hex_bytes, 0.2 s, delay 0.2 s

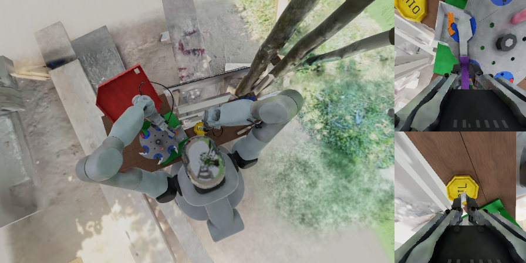R 45 1135 234, -16 99 2, -14 0 -99, 11. L -217 1075 228, 11 99 -12, -68 -1 -74, 19. Camera 1626, 0 98 18, 100 0 0

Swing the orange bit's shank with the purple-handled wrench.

800800800800800800FFF8087BE8027E77F68DBFFF
